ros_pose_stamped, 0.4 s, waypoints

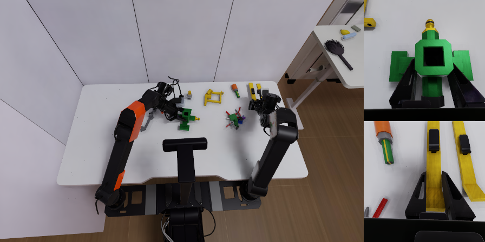R 467 -431 36, 85 -6 -52, -7 -100 0, 22. L 367 -30 53, -16 -78 -61, -98 18 3, 40. Camera -144 24 921, 49 -3 -87, -5 -100 1
right_pose: {position: {x: 0.4674, y: -0.4314, z: 0.0365}, orientation: {x: 0.872, y: -0.032, z: 0.488, w: 0.016}}
right_gripper: {position: 0.0222}
left_pose: {position: {x: 0.3667, y: -0.0298, z: 0.0528}, orientation: {x: 0.580, y: -0.684, z: 0.274, w: 0.347}}
left_gripper: {position: 0.0399}

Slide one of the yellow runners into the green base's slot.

right_pose: {position: {x: 0.4677, y: -0.4329, z: 0.0442}, orientation: {x: 0.869, y: -0.032, z: 0.494, w: 0.016}}
right_gripper: {position: 0.0000}
left_pose: {position: {x: 0.3664, y: -0.0318, z: 0.0645}, orientation: {x: 0.573, y: -0.684, z: 0.285, w: 0.351}}
left_gripper: {position: 0.0000}
